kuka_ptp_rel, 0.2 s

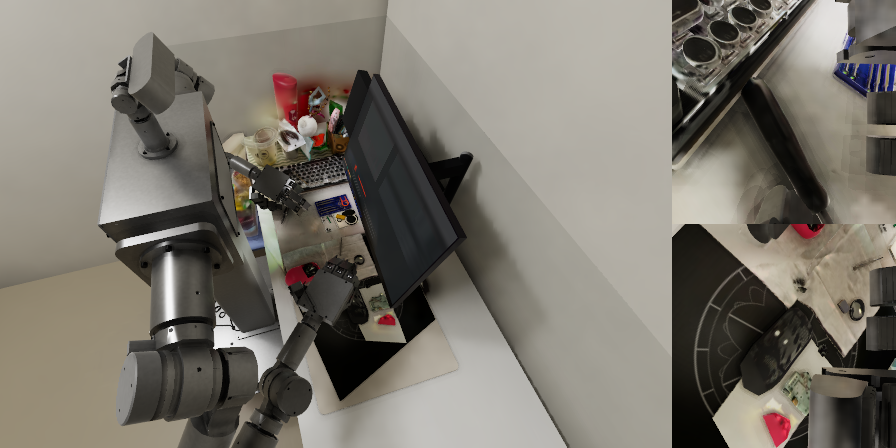R joints -130 58 -129 145 127 5 43, 267 -184 139, 7 28 -96, -96 -23 -14, 61, tips -61 -57 143, -75 -127 142, -51 -144 139, -6 -90 63. L joints -37 -73 -91 116 -127 -48 -31, 224 209 33, 16 3 -99, 89 -44 13, 50, tips -57 81 130, -66 138 125, -43 163 129, -11 105 32. Camera 181 -537 973, 16 55 -82, 96 -28 0

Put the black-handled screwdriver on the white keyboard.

R: GRIP(61.7)
L: PTP_REL {A1 0.37, A2 0.08, A3 -0.78, A4 0.19, A5 -0.34, A6 0.16, A7 0.18}
L: GRIP(54.3)
L: SET_thumb({thumb_x -0.1, thumb_y -1.4, thumb_z 1.1})
L: SET_index({index_x -0.1, index_y 0.3, index_z 0.1})
L: SET_middle({middle_x 0.2, middle_y -0.3, middle_z -0.1})
